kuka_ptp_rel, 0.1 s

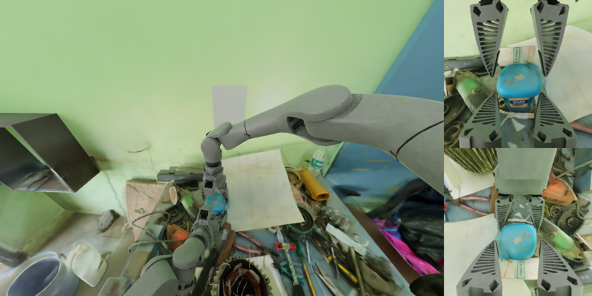R joints 51 -1 -125 -72 12 15 59, 503 68 133, 5 0 -100, 17 99 1, 112. L joints 71 33 31 -130 -34 31 38, 477 75 72, 83 -16 -54, -19 -98 -1, 108. Base. Camera 53 25 702, 86 1 -51, 1 -100 -1

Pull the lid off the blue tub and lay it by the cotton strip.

R: PTP_REL {A1 -0.28, A2 0.07, A3 -0.15, A4 0.14, A5 -0.15, A6 0.00, A7 -0.21}
R: GRIP(111.3)
L: PTP_REL {A1 -0.56, A2 -0.31, A3 0.14, A4 0.65, A5 0.02, A6 -0.02, A7 -0.17}
L: GRIP(107.2)
